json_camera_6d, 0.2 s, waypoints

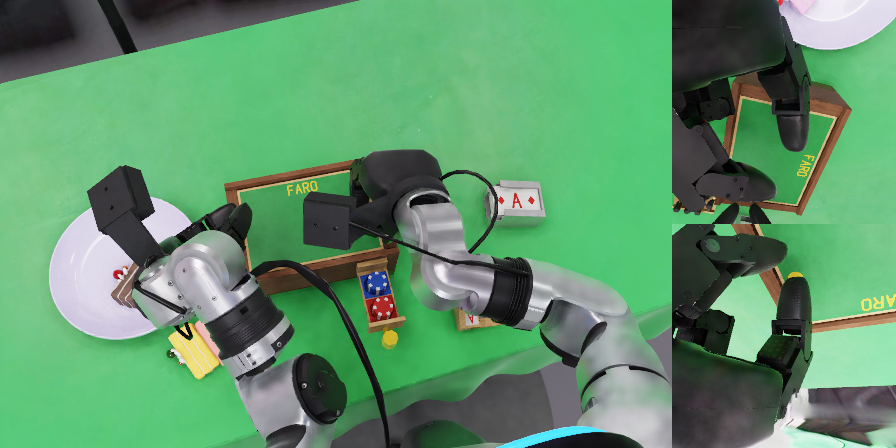R 38 -9 715, -15 40 90, -36 -87 33, 13, tips 16 72 129, 15 93 125, -32 41 64. L -109 -11 653, 71 -56 42, 53 3 -85, 27, tips 5 -67 123, 5 -102 131, -39 -44 57. Camera 771, 0 -40 -92
{"right": {"position": [0.038, -0.009, 0.715], "rotation": [-0.920, 0.275, -0.280, -0.361, -0.872, 0.329], "gripper": 0.013, "thumb": [0.016, 0.072, 0.129], "index": [0.015, 0.093, 0.125], "middle": [-0.032, 0.041, 0.064]}, "left": {"position": [-0.109, -0.011, 0.653], "rotation": [-0.466, -0.825, -0.319, 0.530, 0.028, -0.847], "gripper": 0.027, "thumb": [0.005, -0.067, 0.123], "index": [0.005, -0.102, 0.131], "middle": [-0.039, -0.044, 0.057]}}

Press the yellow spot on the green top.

{"right": {"position": [0.039, -0.025, 0.721], "rotation": [-0.960, 0.144, -0.242, -0.223, -0.914, 0.340], "gripper": 0.009, "thumb": [0.016, 0.071, 0.129], "index": [0.015, 0.094, 0.125], "middle": [-0.032, 0.041, 0.064]}, "left": {"position": [-0.108, -0.006, 0.659], "rotation": [-0.562, -0.784, -0.263, 0.516, -0.084, -0.852], "gripper": 0.038, "thumb": [0.004, -0.065, 0.123], "index": [0.004, -0.103, 0.131], "middle": [-0.039, -0.044, 0.057]}}
